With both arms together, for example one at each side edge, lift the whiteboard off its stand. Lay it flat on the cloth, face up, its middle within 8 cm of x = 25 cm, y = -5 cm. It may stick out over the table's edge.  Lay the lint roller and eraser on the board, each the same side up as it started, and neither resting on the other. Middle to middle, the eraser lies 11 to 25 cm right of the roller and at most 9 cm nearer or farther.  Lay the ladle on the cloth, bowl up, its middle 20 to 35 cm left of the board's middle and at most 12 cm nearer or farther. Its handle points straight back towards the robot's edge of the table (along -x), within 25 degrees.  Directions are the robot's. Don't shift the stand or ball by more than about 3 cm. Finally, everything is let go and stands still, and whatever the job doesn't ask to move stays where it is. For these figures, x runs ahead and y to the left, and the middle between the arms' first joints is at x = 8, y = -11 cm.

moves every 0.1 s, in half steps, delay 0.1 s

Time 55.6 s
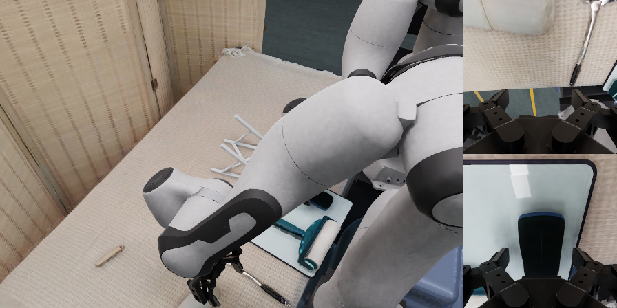C549 R564730411528594481556500583085e598569433 L498702327539588473557500582085e560565322

hold
R498478500
R498456500
R497424508
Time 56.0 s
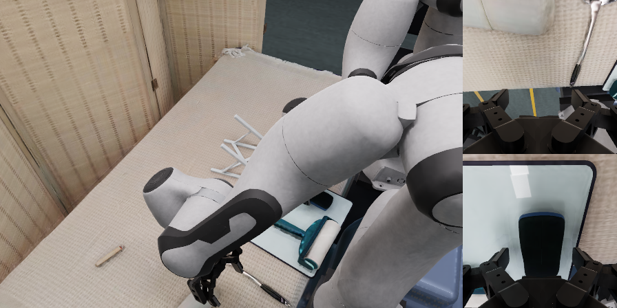C549 R563728411528594481556500583085e601569433 L498702327539588473557500582085e560565322

R497412514
R488412525
R481416532
R475422538
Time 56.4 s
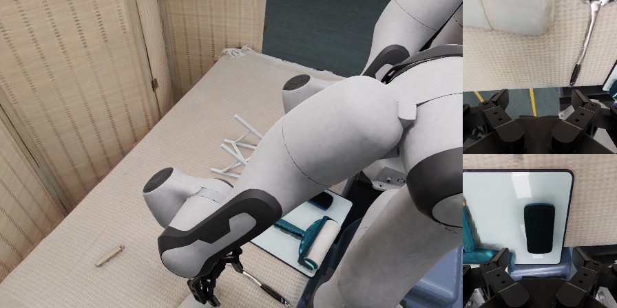C549 R560709415528594481556500583085e625565431 L498702327539588473557500582085e560565322

R475420538
R488454521
R499486506
R506508497
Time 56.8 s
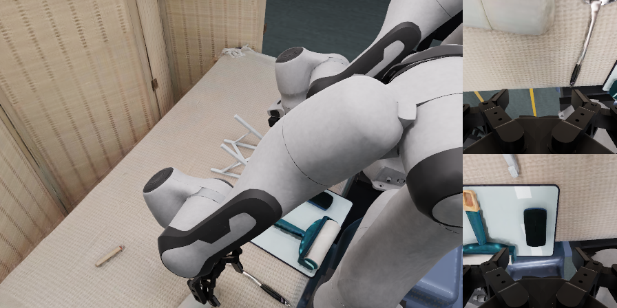C549 R556699420528594481556500583085e633566430 L498702327539588473557500582085e560565322

hold
hold
hold
hold
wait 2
